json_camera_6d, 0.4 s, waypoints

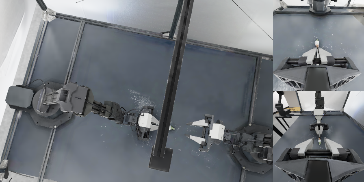R 215 161 1320, -94 -14 31, 21 -96 19, 39. L 105 157 1427, 88 24 41, -17 97 -19, 4. Camera 1444, 0 -20 -98
{"right": {"position": [0.215, 0.161, 1.320], "rotation": [-0.268, -0.239, -0.933, 0.208, -0.960, 0.186], "gripper": 0.039}, "left": {"position": [0.105, 0.157, 1.427], "rotation": [0.442, -0.102, -0.891, -0.171, 0.966, -0.195], "gripper": 0.004}}

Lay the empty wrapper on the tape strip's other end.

{"right": {"position": [0.217, 0.161, 1.321], "rotation": [-0.271, -0.239, -0.932, 0.210, -0.960, 0.185], "gripper": 0.040}, "left": {"position": [0.100, 0.159, 1.428], "rotation": [0.451, -0.101, -0.887, -0.174, 0.965, -0.198], "gripper": 0.000}}
